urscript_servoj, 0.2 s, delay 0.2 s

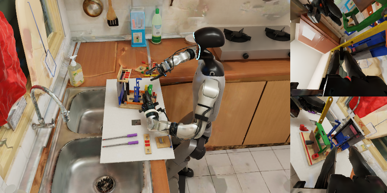R joints -14 -78 21 -43 32 20 5, 296 -83 128, 73 63 -26, 62 -46 63, 28. L joints -14 40 -13 7 93 -28 56, 296 82 130, 39 -85 35, 71 4 -71, 8. Camera 143 1033 919, 12 -76 -64, -99 -16 0
servoj([-0.2465, -1.3655, 0.3641, -0.7514, 0.5568, 0.3425, 0.0911]) # right
rq_move(157) # right
servoj([-0.2493, 0.6959, -0.2229, 0.1300, 1.6249, -0.4843, 0.9711]) # left
rq_move(225) # left

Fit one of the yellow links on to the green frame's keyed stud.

rq_move(156) # right
servoj([-0.2423, 0.6923, -0.2210, 0.1161, 1.5839, -0.5079, 0.9380]) # left
rq_move(255) # left
